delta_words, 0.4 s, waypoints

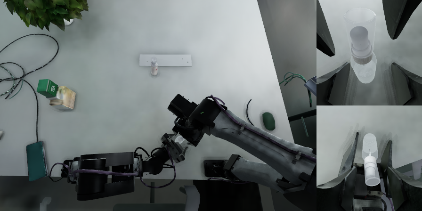R 104 626 74, 1 100 0, 80 -1 -61, 53. L 104 704 63, 80 15 58, 59 1 -81, 72. Camera 729, 0 95 32, 100 0 0

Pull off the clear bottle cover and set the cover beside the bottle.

R right 0 open 1 L left 2 up 7 away 7 tipaway 1 ccw 2 tipright 2 close 1
